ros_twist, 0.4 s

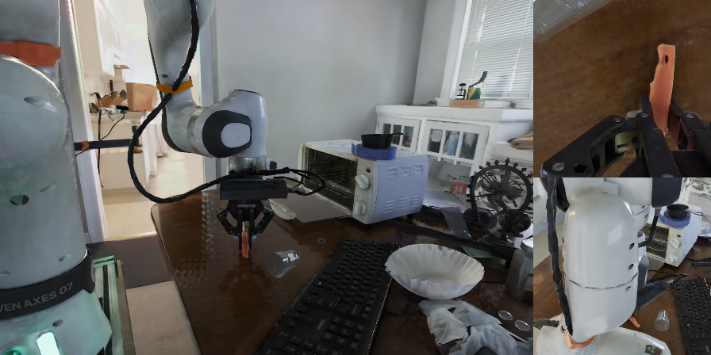R 353 112 22, -2 0 -100, -93 37 2, 18. Camera 90 -432 354, 49 83 -27, 86 -50 1

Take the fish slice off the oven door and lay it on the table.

twist: {linear: {x: -0.001, y: 0.000, z: -0.002}, angular: {x: 0.01, y: 0.01, z: 0.00}}
gripper: {position: 0.040}
